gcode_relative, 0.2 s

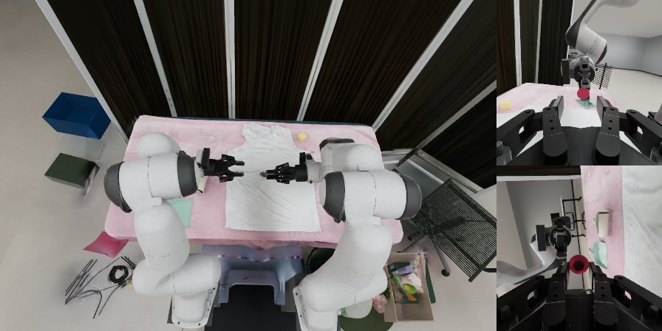R 437 -39 192, -4 99 -17, -10 -17 -98, 26. L 447 93 211, 3 -100 -1, -99 -3 10, 45. Camera -89 50 1164, 50 1 -86, 6 -100 2

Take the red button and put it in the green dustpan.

T1 G91 G1 X3.5 Y13.8 Z3.4 A2.2 B0.4 C-0.1 S0.4
T2 G91 G1 X-0.2 Y0.1 Z0.4 A0.0 B0.0 C0.0 S45.1
